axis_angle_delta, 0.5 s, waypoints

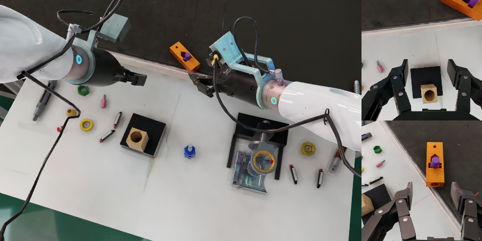R 616 30 285, 47 61 -63, 80 -61 0, 56. L 557 192 302, 45 -15 -88, -21 -97 6, 59. Camera 232 5 931, 34 7 -94, 20 -98 0

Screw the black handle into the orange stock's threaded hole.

right position: 0.6 0.1 0.1; rotation: -0.51 -0.03 -0.86 1.3; gripper: 5.6
left position: -0.6 0.8 0.1; rotation: 0.21 0.69 0.69 0.9; gripper: 6.0
